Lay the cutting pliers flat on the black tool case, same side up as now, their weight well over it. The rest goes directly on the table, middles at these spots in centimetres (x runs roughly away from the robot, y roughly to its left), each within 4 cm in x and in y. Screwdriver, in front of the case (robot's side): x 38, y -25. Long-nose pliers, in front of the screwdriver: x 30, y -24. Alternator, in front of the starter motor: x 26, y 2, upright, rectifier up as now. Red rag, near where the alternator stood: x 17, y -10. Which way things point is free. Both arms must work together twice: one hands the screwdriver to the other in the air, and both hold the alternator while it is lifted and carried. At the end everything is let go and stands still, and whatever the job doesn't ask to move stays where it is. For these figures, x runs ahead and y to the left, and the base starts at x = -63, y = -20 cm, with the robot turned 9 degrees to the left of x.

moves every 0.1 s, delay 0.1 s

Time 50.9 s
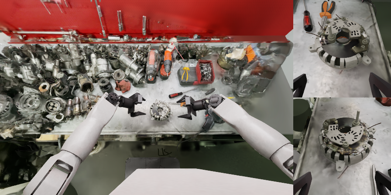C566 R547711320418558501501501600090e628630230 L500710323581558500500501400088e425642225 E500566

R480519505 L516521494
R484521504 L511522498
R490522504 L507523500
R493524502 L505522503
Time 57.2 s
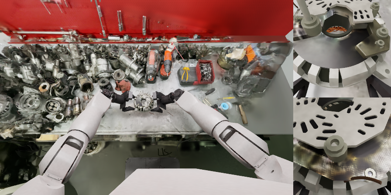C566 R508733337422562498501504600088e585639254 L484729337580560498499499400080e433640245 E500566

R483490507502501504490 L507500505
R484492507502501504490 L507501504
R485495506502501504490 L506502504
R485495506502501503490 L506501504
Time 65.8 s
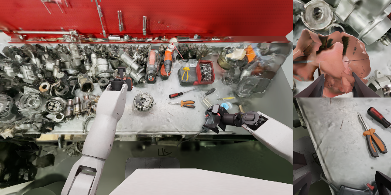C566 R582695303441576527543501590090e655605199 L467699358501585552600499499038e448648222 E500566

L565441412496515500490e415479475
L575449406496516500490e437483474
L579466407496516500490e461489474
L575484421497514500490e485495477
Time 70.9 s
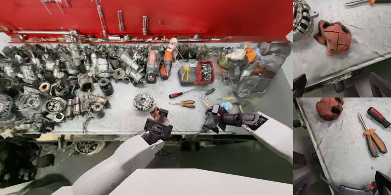C566 R582695303441576527543501590090e655605199 L519700295518586547594500465089e425644201 E500566

hold
hold
hold
hold
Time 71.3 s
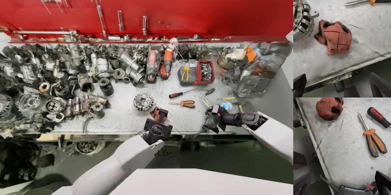C566 R582695303441576527543501590090e655605199 L519700295518586547594500465089e425644201 E500566

hold
hold
hold
hold
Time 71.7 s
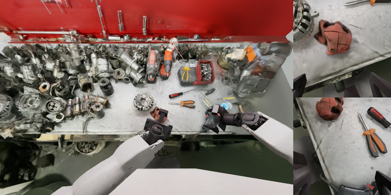C566 R582695303441576527543501590090e655605199 L519700295518586547594500465089e425644201 E500566

hold
hold
hold
hold
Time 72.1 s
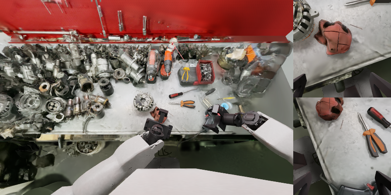C566 R582695303441576527543501590090e655605199 L519700295518586547594500465089e425644201 E500566

done
